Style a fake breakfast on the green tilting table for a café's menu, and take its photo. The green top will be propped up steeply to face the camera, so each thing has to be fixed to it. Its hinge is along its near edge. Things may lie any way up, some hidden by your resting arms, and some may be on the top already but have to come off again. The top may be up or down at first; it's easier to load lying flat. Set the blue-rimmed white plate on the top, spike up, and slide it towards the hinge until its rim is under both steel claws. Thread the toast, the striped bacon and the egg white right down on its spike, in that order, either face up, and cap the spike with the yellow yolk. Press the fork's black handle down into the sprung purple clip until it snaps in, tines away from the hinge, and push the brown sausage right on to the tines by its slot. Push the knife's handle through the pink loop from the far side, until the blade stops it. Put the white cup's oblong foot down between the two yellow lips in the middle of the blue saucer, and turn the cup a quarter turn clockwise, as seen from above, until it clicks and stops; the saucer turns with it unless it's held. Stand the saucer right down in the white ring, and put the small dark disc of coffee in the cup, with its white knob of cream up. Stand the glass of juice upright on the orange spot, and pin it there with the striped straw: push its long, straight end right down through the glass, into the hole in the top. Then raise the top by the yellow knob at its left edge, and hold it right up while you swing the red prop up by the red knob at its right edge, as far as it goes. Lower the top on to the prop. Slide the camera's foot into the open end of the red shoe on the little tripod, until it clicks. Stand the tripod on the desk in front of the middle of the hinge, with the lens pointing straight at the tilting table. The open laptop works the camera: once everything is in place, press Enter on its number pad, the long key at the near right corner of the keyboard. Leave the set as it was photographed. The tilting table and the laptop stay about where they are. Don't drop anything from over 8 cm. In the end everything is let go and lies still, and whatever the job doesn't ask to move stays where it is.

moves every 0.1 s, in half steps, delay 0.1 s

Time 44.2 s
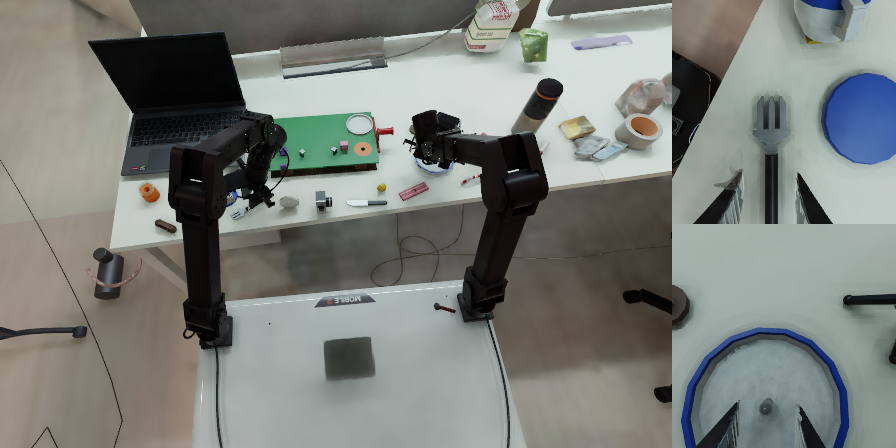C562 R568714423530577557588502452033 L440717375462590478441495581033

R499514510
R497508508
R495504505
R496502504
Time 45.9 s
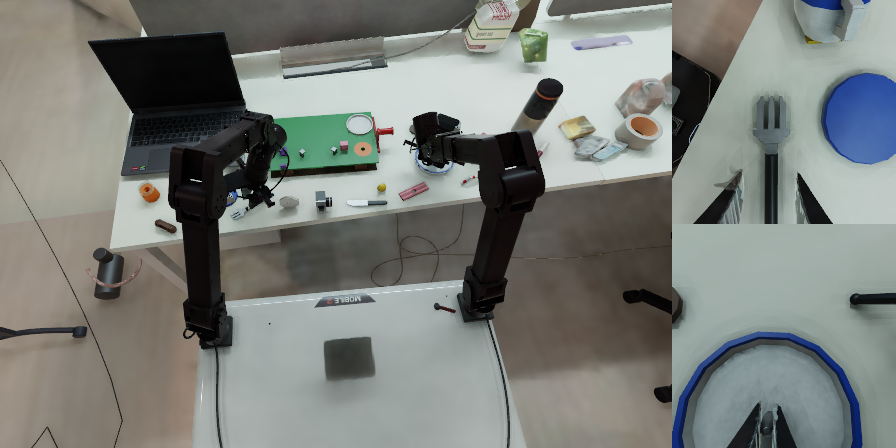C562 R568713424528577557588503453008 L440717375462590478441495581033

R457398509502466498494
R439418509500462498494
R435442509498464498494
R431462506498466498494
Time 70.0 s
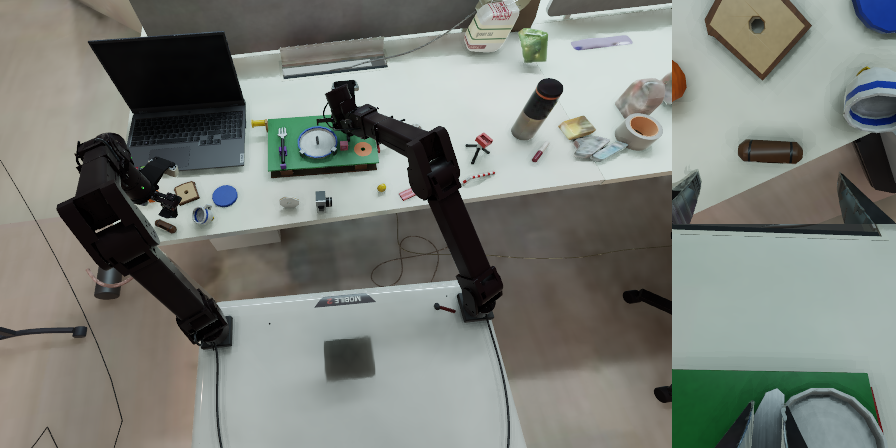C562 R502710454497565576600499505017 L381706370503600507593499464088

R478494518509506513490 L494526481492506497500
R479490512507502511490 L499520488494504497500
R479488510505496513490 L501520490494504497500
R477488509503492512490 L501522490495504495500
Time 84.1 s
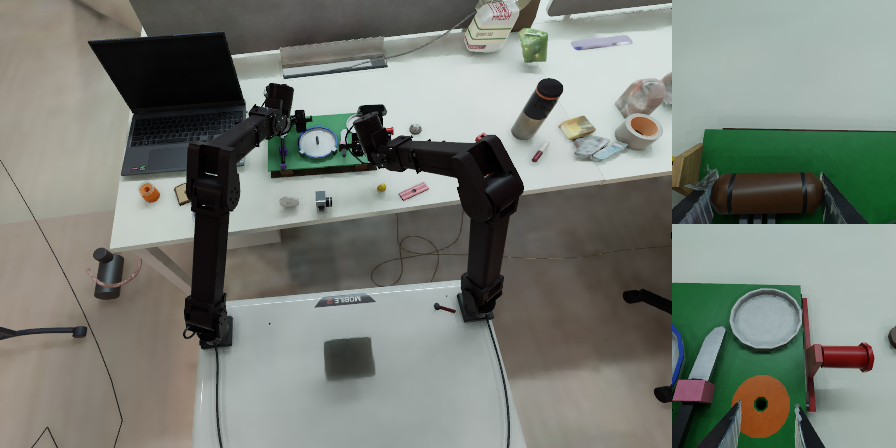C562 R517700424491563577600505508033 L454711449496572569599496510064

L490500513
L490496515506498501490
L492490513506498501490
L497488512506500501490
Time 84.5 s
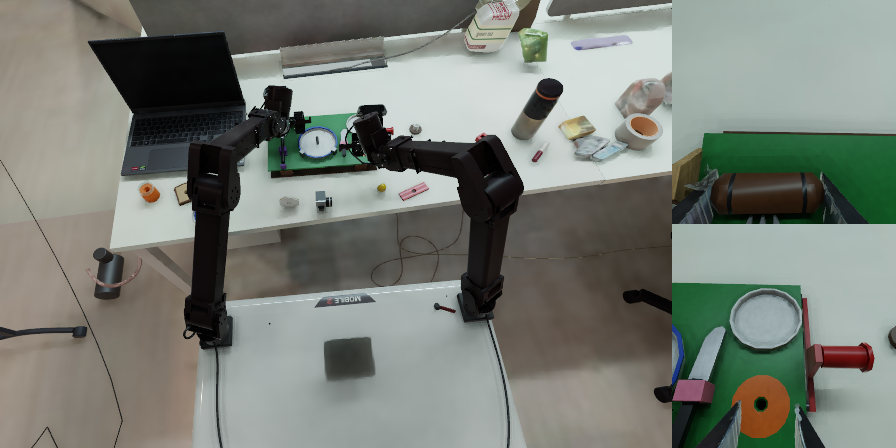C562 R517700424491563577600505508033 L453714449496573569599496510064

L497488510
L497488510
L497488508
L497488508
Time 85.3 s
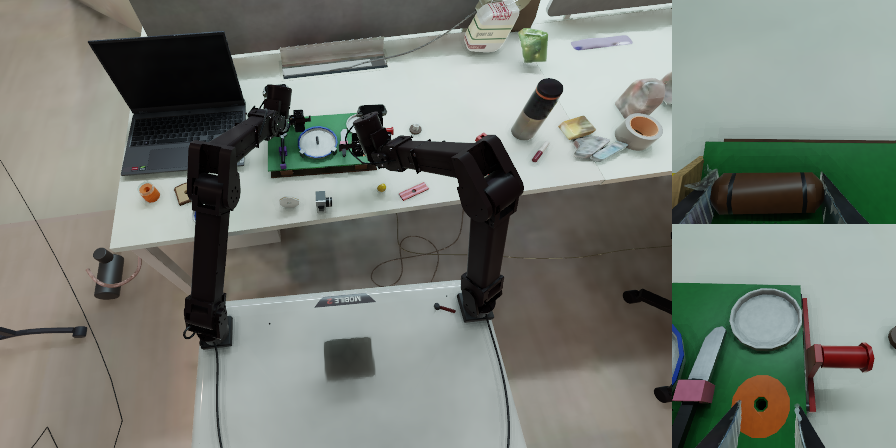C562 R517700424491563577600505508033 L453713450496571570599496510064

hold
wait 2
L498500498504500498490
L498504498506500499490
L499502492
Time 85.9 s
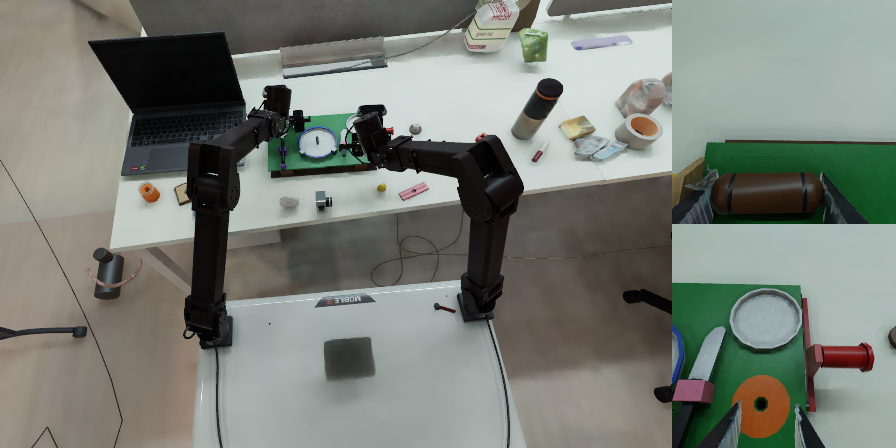C562 R517700424491563577600505508033 L453714450496570571599496510064

L501498488
L502498486
L502500484
L504500480
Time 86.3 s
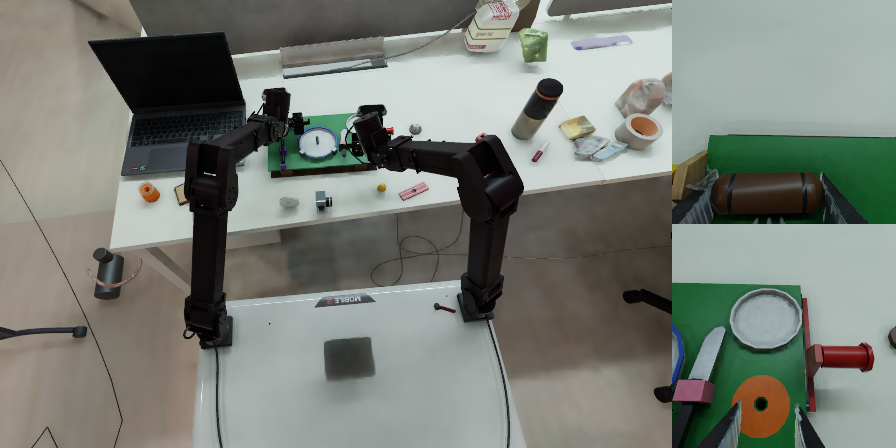C562 R517700424491563577600505508033 L452714449496569572599496510064

L506498483
L506498483
L504500480
L504500482
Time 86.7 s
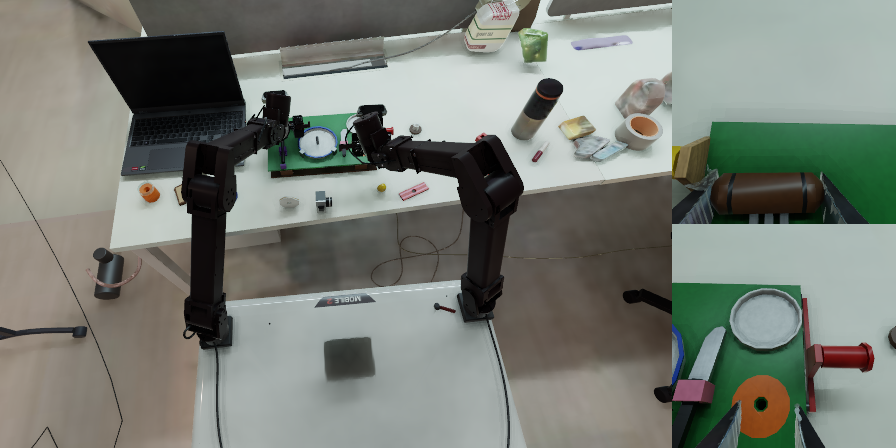C562 R517700424491563577600505508033 L453714446496569572599496510064

L504500482
L504500480
L506500483
L506500483
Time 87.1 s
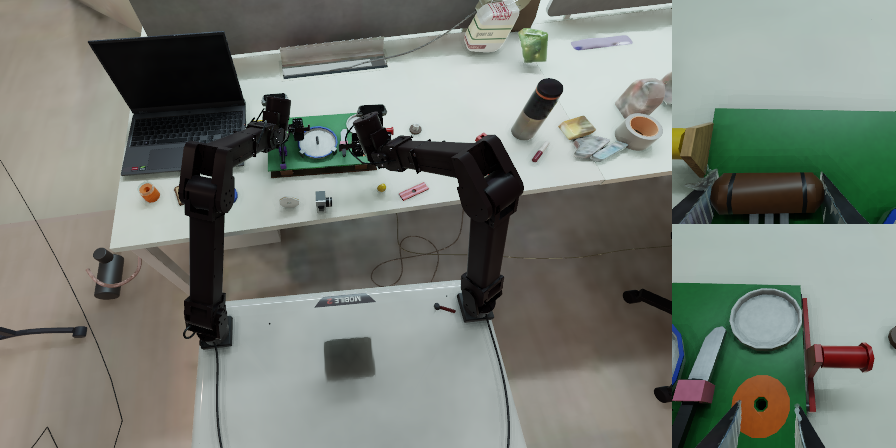C562 R517700424491563577600505508033 L453714443496569572599496509064

L504500480
L504500482
L503500488
L503500492
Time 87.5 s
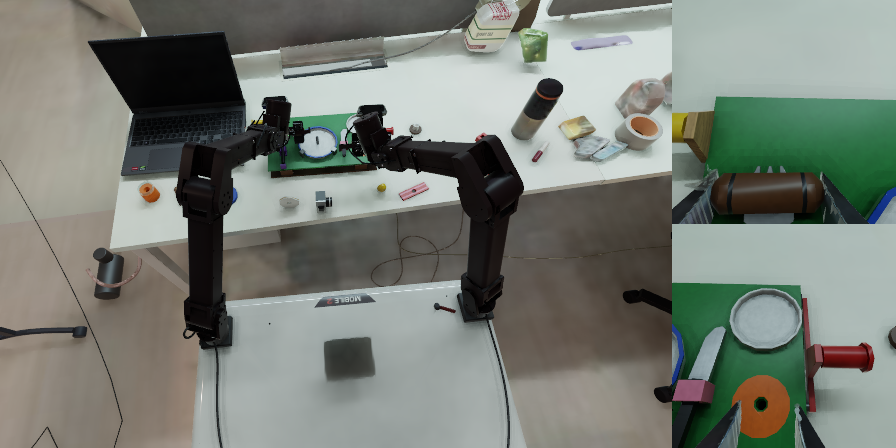C562 R517700424491563577600505508033 L453714441496569572599496509064

L503500494
L503500494
L503500494
L503500494
hold
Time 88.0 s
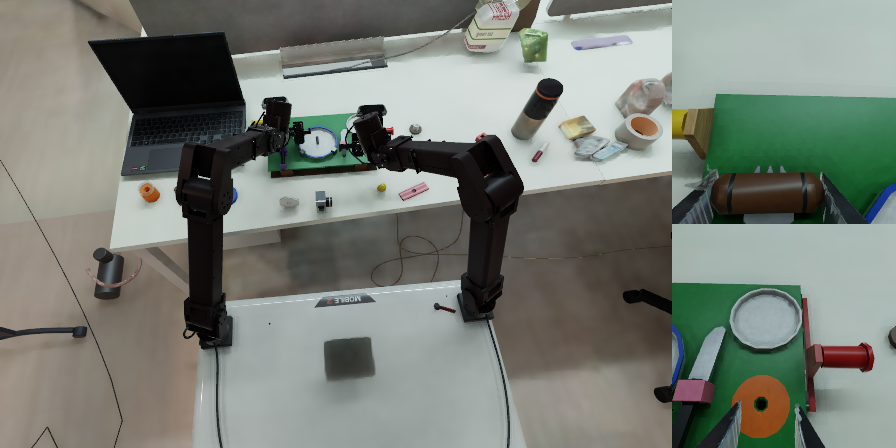C562 R517700424491563577600505508033 L453714441496569572599496509064

hold
hold
hold
R504502496500508500500 L500500500500500500516
R509504491500518500500 L500500500500500500516
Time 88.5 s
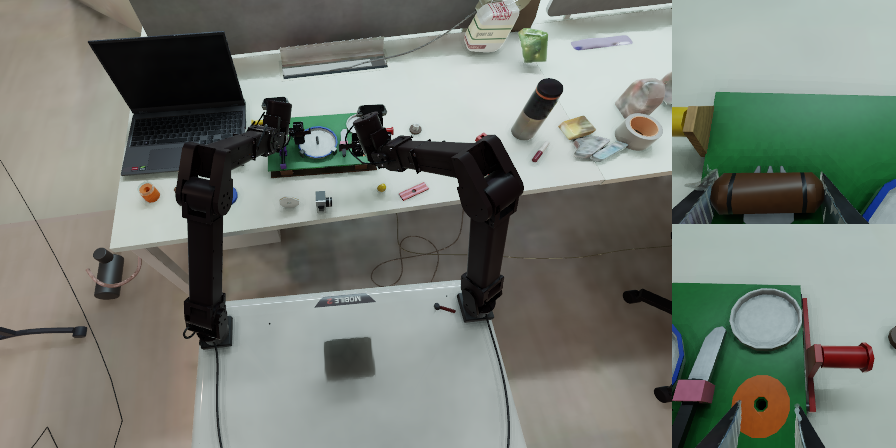C562 R517700424492563577600505507033 L454714441496569572599496510066

R522508480498532500500 L501478490500500500513
R534512470496540500500 L502458482
R543516461496544502508 L489448471500496498500
R545516457496546502508 L472456461498492500500
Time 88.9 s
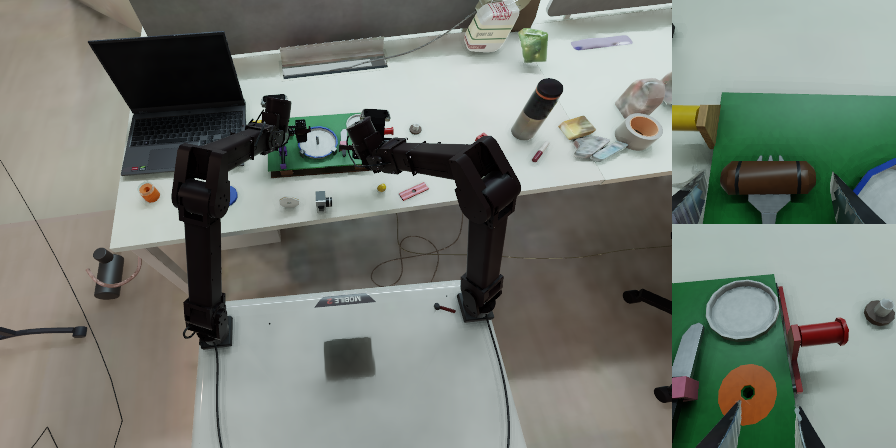C562 R521702420508564576599505486036 L454707437496569572599495510079

R550514451496548502509 L453480454496488502500
R552510450496548500506 L441494455496488502500
R552508450496546500507 L434504458496488500500
R552506452498544500500 L434502460498490500500
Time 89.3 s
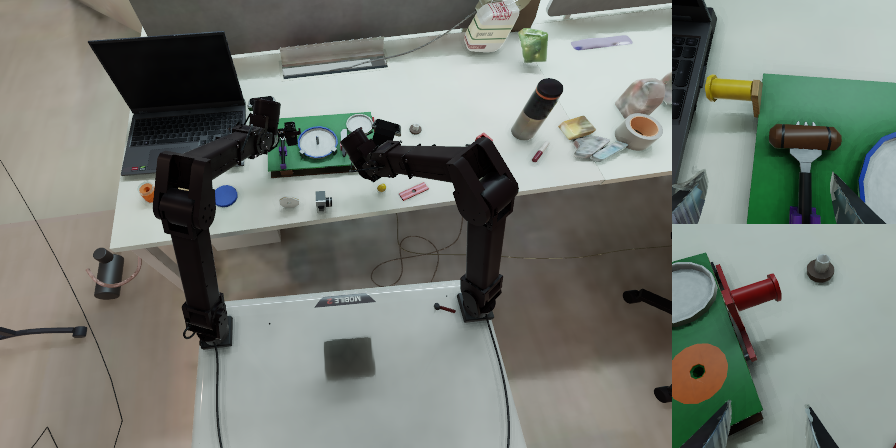C562 R530705412527567569591506459047 L444704427491571569599496517079

R545506459498536500500 L438504463500492500500
R536504466498530498500 L442504465500492500500
R530502471500524498500 L442506465500494500500
R527504473498520496500 L440506463500494500500
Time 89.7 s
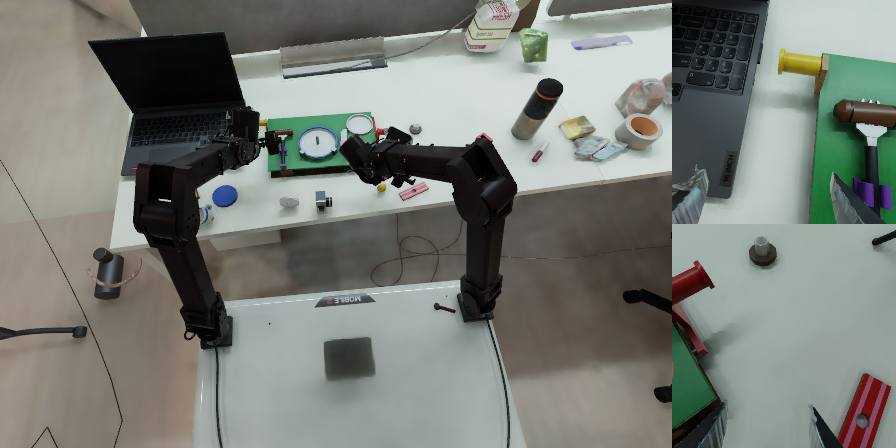C562 R536706406539568562581507442049 L432705418487572568597496523079

R527504477498518496500 L440508465500494500500
R527504477498518496500 L440508465500494500500
R527502477499520494500 L442508463500494500505
R527502477499520494500 L442506465500496500505
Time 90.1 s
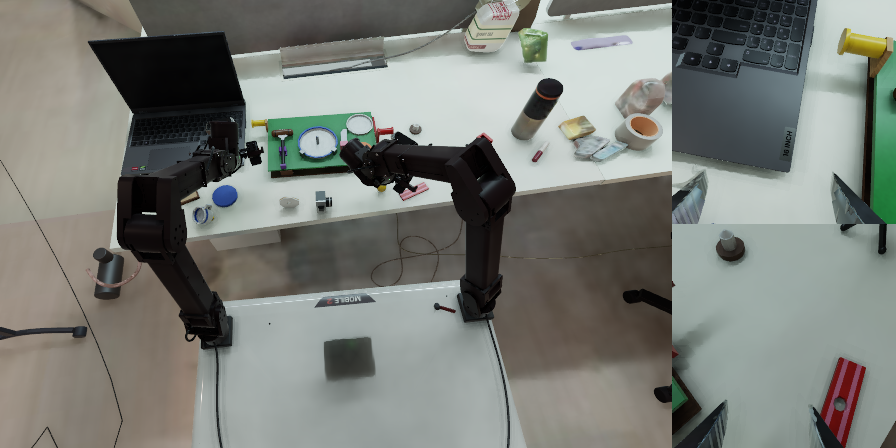C562 R539707403545570556574506433049 L420706410483573566596496529081

R527504477499518494500 L442508465500496500500
R527504477498518496500 L440510463500494500500
R527504479498518496500 L445510467498494500500
R529506479498520496500 L451508470
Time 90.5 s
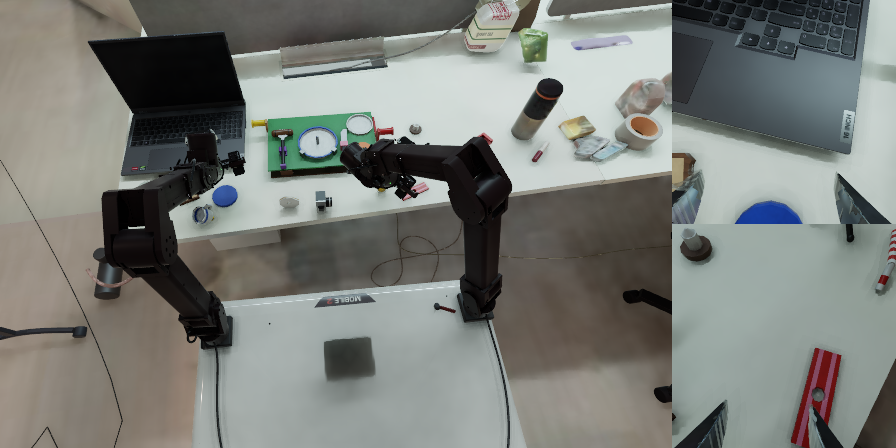C562 R543708400551570550566506425049 L408708402480574564594496534083

R529510479498520496500 L462506478500498502500
R527512479496518496500 L474506485
R524512481496518496500 L479504492500500500500
R524514483496518496500 L479504492
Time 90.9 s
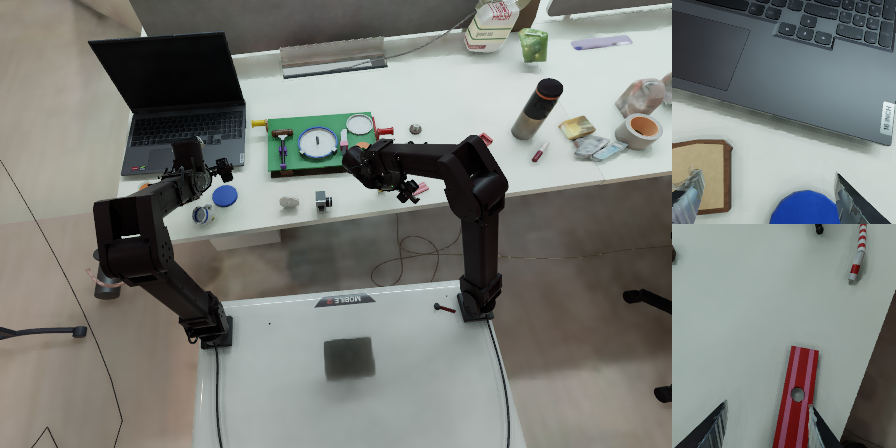C562 R547710397556570544557506418049 L402709397478574563593497536083

R524516485496518496500 L479506490500498500500
R522516486496516498500 L479508490
R521516488496514498500 L479506492500498500500
R519518490496512496500 L479506492
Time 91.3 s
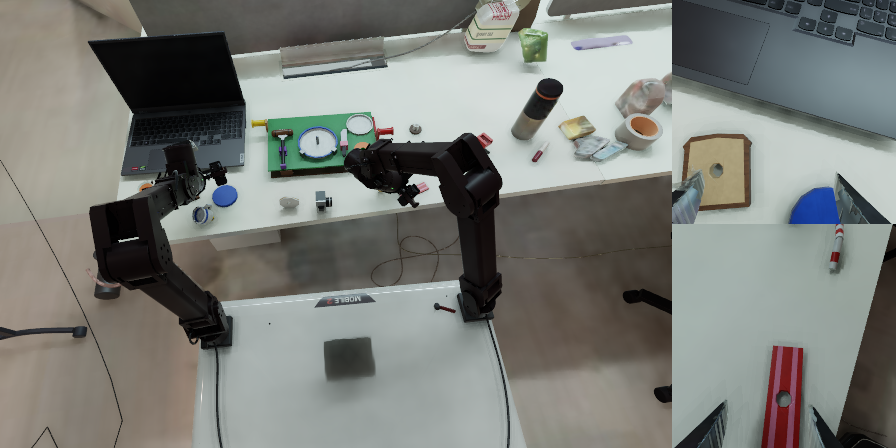C562 R550714396560571538549506413049 L398710395477575562592497538083

R515512492496508496500 L479506490500500500500
R511502491496504496500 L479508490500498500500
R509496493 L479508492
R509498491 L479508492500500502500
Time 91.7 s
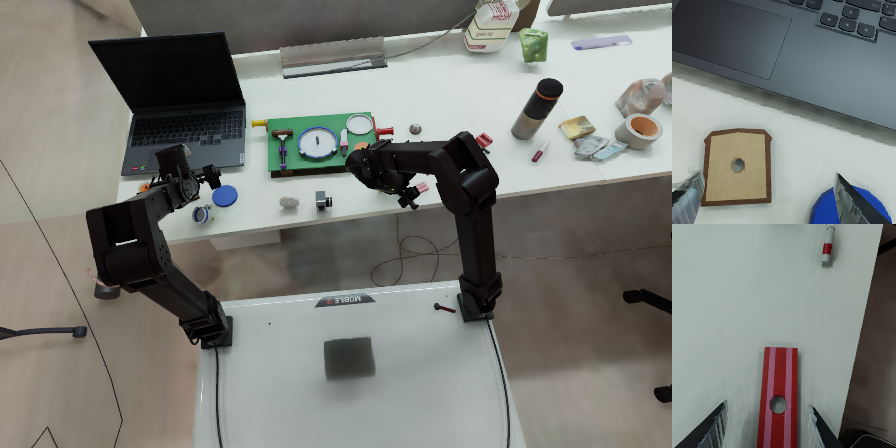C562 R551715396561571536546506411049 L394711392476575562592496540083

R509498491 L479510493500498502500
R509498491496500496500 L481512494
R507500493 L482514496500498500500
R504500496 L484516498
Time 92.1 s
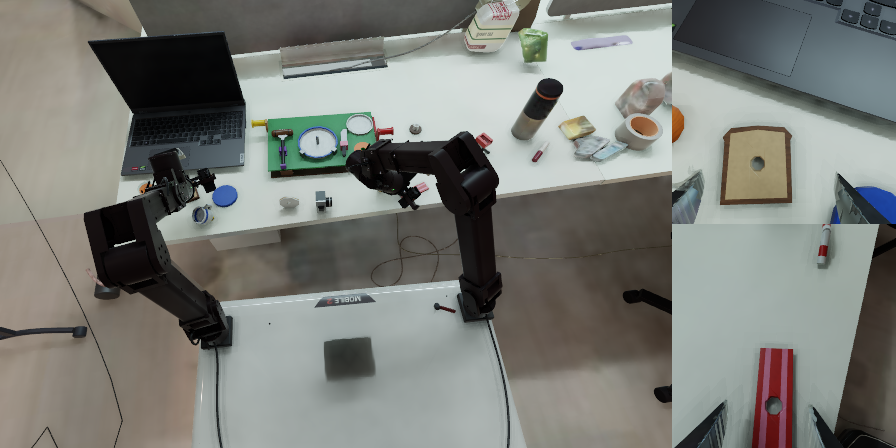C562 R551715395562570535546504411049 L390712390474575561591497542083

L488516501
L490518501498500500500
L492520503
L492520503498498500500
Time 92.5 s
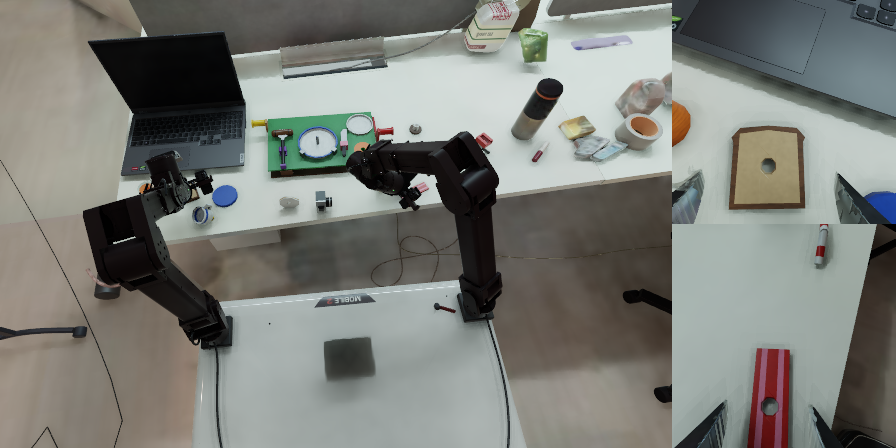C562 R552715395562570535546503411049 L389714390474575560590497543083

L494514503
L496510502
L496506502
L496506502
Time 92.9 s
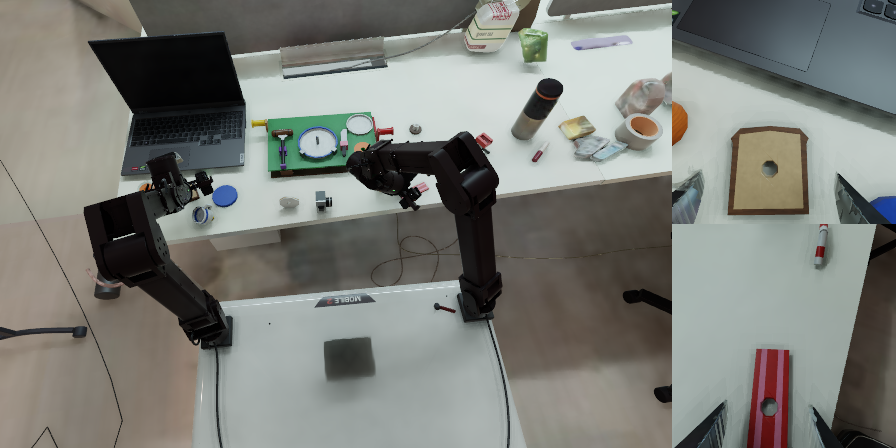C562 R552715395562570535546503411049 L388715390473575560590497543083

L496506502
L498506502
L498504502
hold
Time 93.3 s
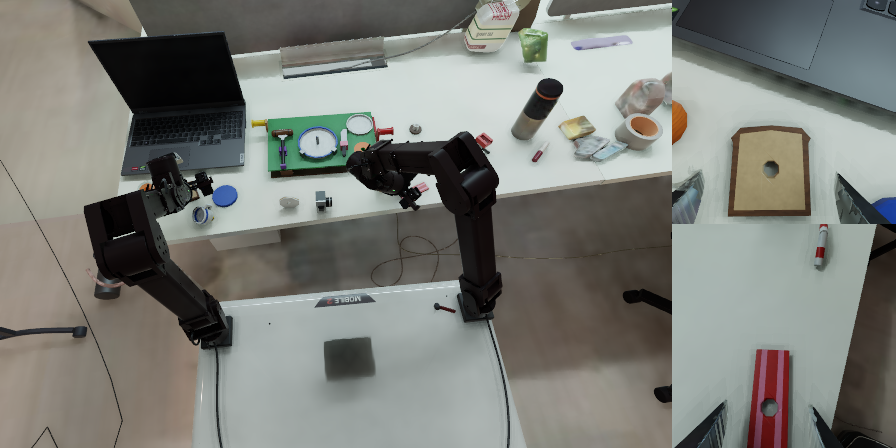C562 R552715395562570535546503411049 L388716390473576560590497543083

hold
hold
hold
L498506502
L498514504
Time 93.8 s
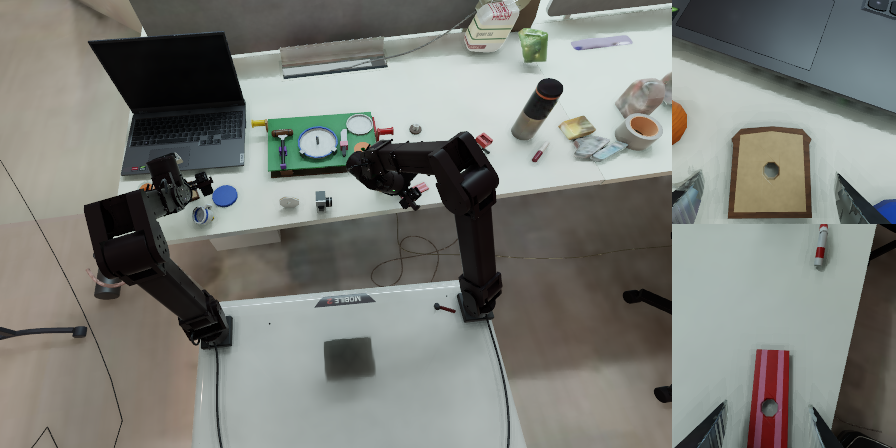C562 R552715395562570535546503411049 L388717390473576560590497544083

L497518506
L497518506
L498520504
L498520504500500500500
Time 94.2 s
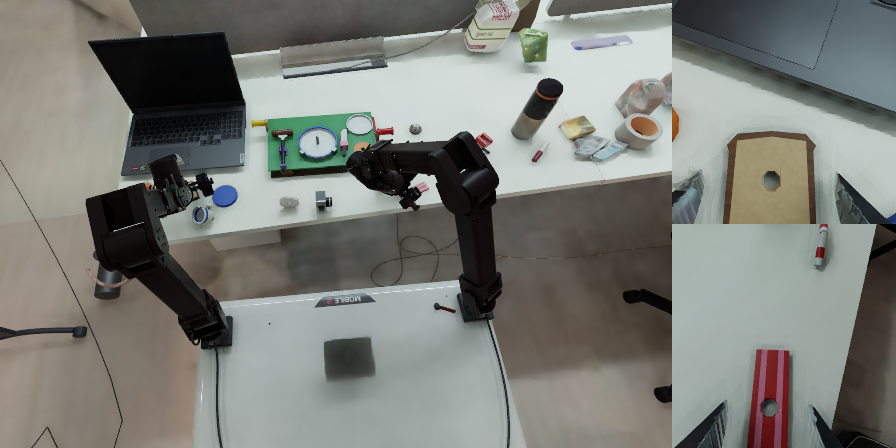C562 R552715395562570535546503411049 L387720391473575560590497544083

L500514502
L500508502
L502506500
L502506498
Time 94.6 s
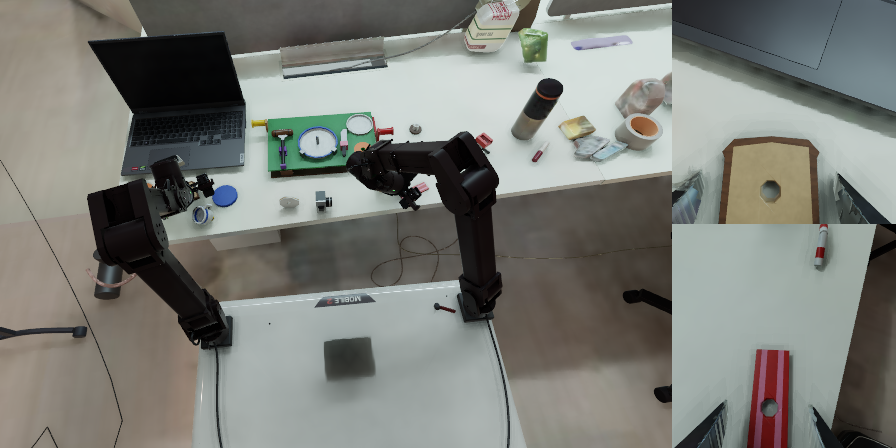C562 R552715395562570535546503411049 L387721392473575560590497544083

L502506496496500498460
L503504494496500498460
L503506494496500498460
L503506494498500500460
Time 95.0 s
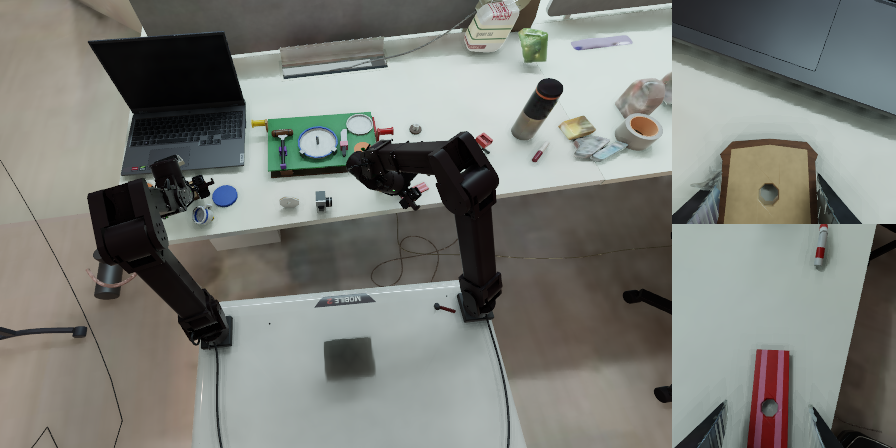C562 R552715395562570535546503411049 L387721393473575560590497544058

L503504494498500500460
L501504494498500500460
L501504494
L503504494
L502504496
L500504496
L504482496
L508458499498502500490
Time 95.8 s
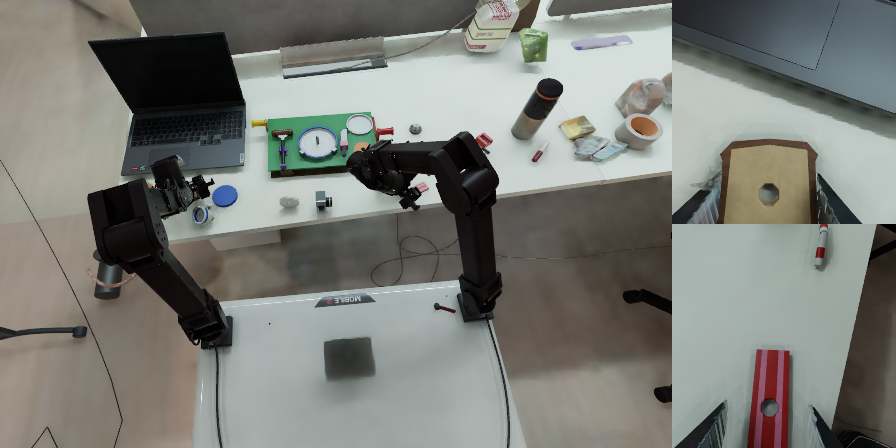C562 R552715395562570535546503411049 L387721391474576559590497544058

L528446515500506500490
L548438536506508501490
L562450541508508501490
L562460539508506501490
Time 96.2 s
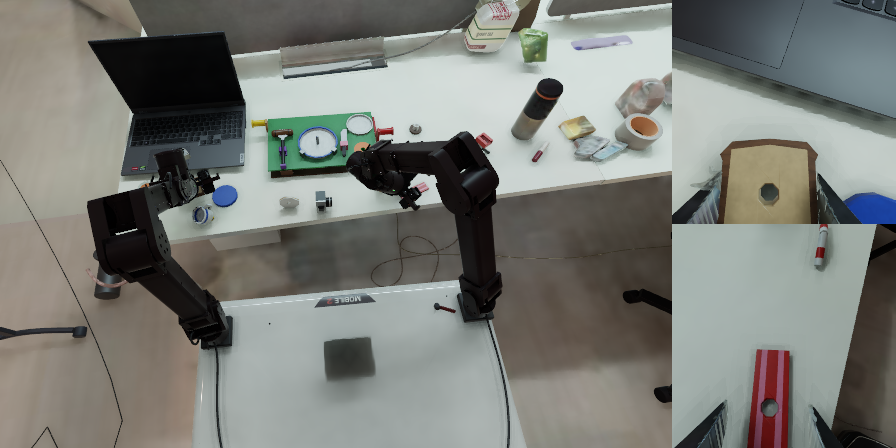C562 R552715395562570535546503411049 L396714394477578558592498539058

L560464539508504501490
L561464543508504501490
L561468543508504501490
L562472541508504499490
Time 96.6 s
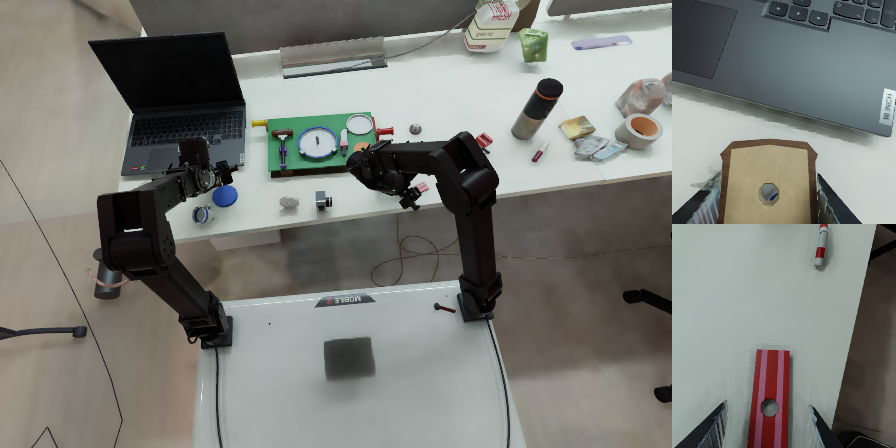C562 R552715395562570535546503411049 L409711399480578559594499534058

L564472542508504499490
L564470542508504499490
L566472542508502499490
L566472542508502499490
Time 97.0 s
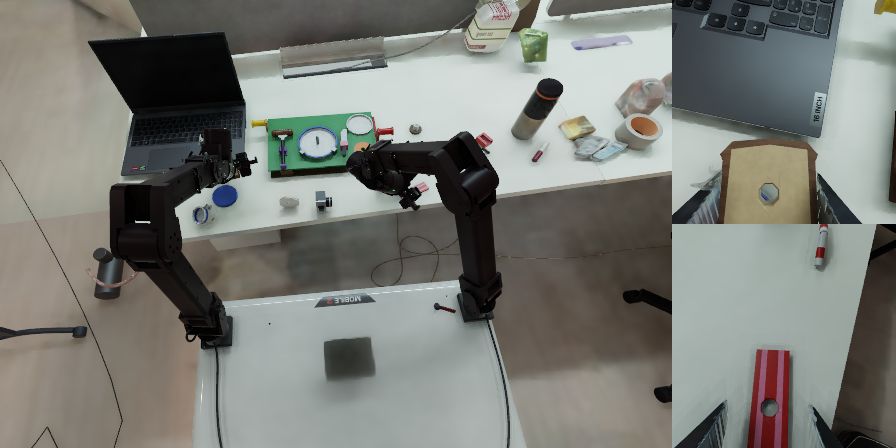C562 R552715395562570535546503411049 L422708405482578560596499530058

L566472542508502499490
L566472542508502499490
L566472542508502499490
L566474540508504499490
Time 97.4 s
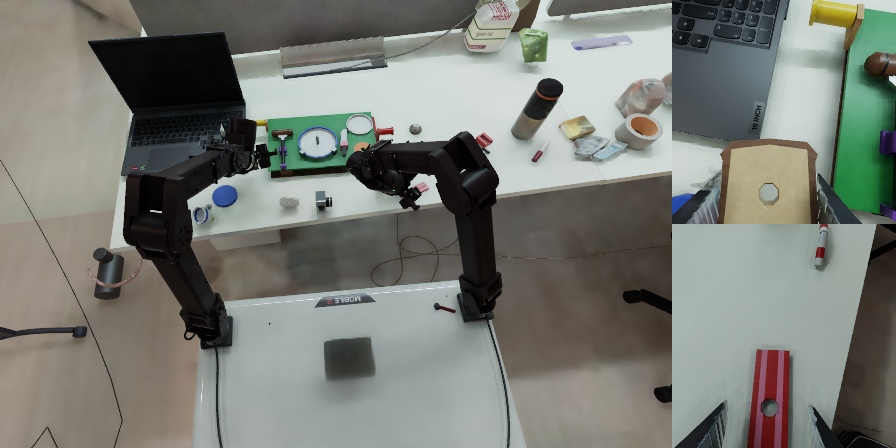C562 R552715395562570535546503411049 L435706410484578560597499526058

L566472540508504499490
L568472540506504497490
L570472540506502497490
L568474540508502497490
